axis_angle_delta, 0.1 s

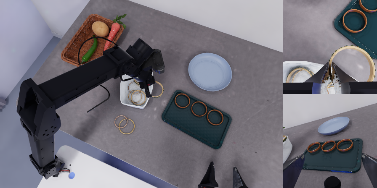R 232 -249 138, 95 27 -18, 20 -93 -32, 88. L 439 78 113, 27 -42 -86, -83 -56 2, 5. Camera 133 -7 784, 33 15 -93, 39 -92 0

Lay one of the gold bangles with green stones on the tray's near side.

right gripper: 8.8
left position: -0.5 -3.4 -0.1; rotation: 0.11 -0.83 0.54 1.0; gripper: 0.0
